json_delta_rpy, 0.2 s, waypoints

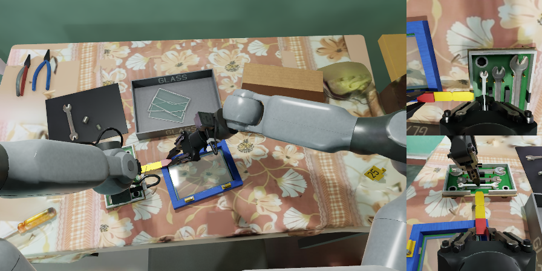R 425 117 39, -16 65 -74, 97 24 0, 20. L 393 232 43, 26 7 -96, -24 97 0, 5. Camera 117 26 916, 41 -1 -91, -4 -100 0

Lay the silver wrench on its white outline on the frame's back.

{"right": {"position": {"x": 0.2, "y": 0.0, "z": 0.0}, "rotation": {"roll": 0.0, "pitch": 0.1, "yaw": 0.1}, "grip": 0.00}, "left": {"position": {"x": 1.0, "y": 0.2, "z": -3.9}, "rotation": {"roll": -0.2, "pitch": -0.2, "yaw": -0.2}, "grip": 0.00}}
